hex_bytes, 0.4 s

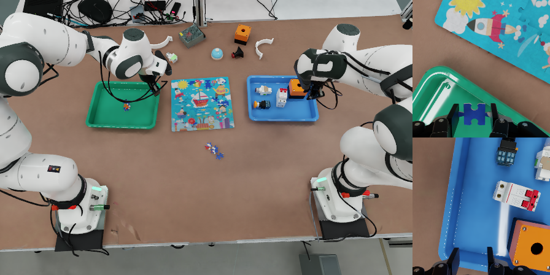R 433 924 621, 0 100 0, -18 0 98, 36. L -261 986 689, -1 100 2, 52 2 -86, 41. Camera 1076, -1 91 41, 100 1 0

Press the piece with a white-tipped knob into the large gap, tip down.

800800800800800800985B8F9C590F7FB807B09A97
